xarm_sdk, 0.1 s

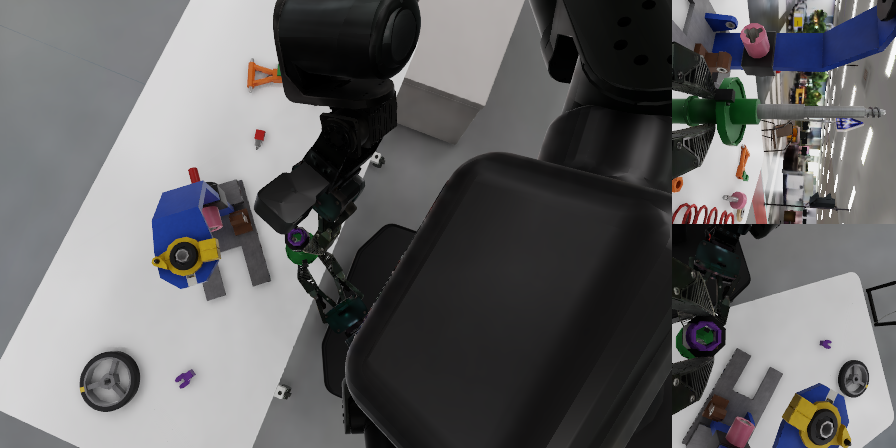R 251 -47 324, 18 48 -86, 94 -34 0, 37. L 247 -43 109, 83 -56 -2, -56 -83 4, 25. Camera 161 16 958, 7 -16 -98, -93 -38 0
right.set_servo_cartesian([250.6, -46.8, 324.4, 179.7, -30.6, 70.0])
right.set_gripper_position(327)
left.set_servo_cartesian([246.7, -42.6, 109.1, 117.0, -87.5, 29.1])
left.set_gripper_position(224)

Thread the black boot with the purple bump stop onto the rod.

right.set_servo_cartesian([250.7, -47.0, 324.2, 179.7, -30.6, 70.0])
right.set_gripper_position(0)
left.set_servo_cartesian([247.6, -49.5, 111.0, 69.6, -89.0, 75.5])
left.set_gripper_position(0)
